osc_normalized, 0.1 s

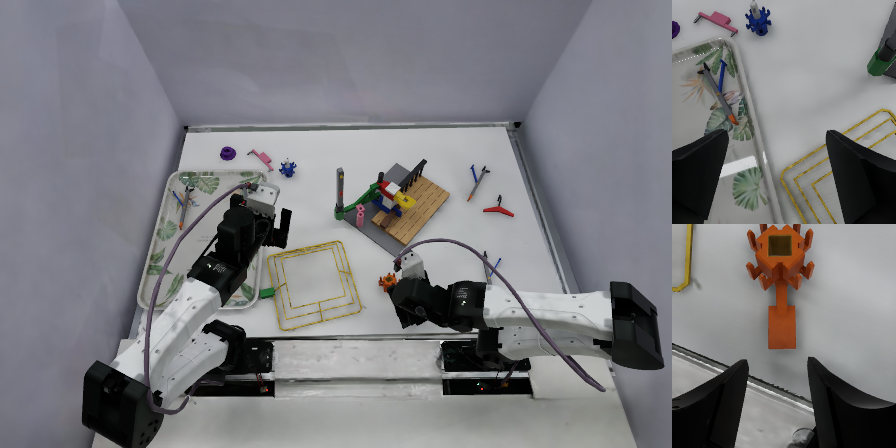R 108 -122 67, 50 27 -82, 45 -89 -2, 49. L 292 212 188, 90 -22 -38, -28 -95 -11, 82. Camera -173 54 959, 50 0 -87, -1 -100 0

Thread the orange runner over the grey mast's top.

[-0.001, -0.002, 0.000, 0.000, 0.000, 0.000, -0.17, -0.014, 0.009, -0.008, -0.014, 0.022, -0.008, -1.00]
